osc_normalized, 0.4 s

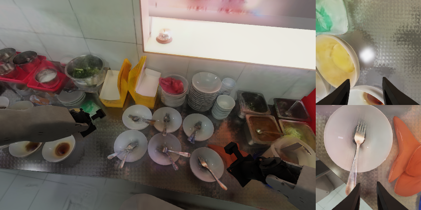R 398 -146 170, 20 28 -94, 82 -57 1, 21. L 364 554 125, 23 41 -88, -41 -78 -47, 42. Base. Head 21 53. Camera 132 78 834, 56 21 -80, 36 -93 1

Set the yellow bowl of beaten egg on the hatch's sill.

[0.000, 0.000, 0.000, 0.000, 0.000, 0.000, 0.50, -0.022, 0.163, 0.002, 0.061, -0.017, 0.107, 0.04, 0.000, 0.000, 0.000, 0.000, 0.000]
